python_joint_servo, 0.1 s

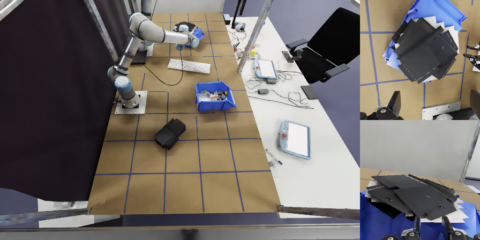R joints 126 -45 71 -13 48 158, 487 365 179, 19 97 -16, 96 -15 23, 30. L joints -48 -105 -59 -120 82 43, 498 598 420, -9 -27 -96, 4 -96 27, 87. Camera 421 -1131 1018, 0 49 -87, 100 -1 -1
right.servo_j([2.202, -0.791, 1.239, -0.221, 0.840, 2.757])
right.gripper.move(0.030)
left.servo_j([-0.829, -1.841, -1.036, -2.102, 1.435, 0.748])
left.gripper.move(0.087)

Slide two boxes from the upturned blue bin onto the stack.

right.servo_j([2.202, -0.796, 1.256, -0.249, 0.842, 2.147])
right.gripper.move(0.036)
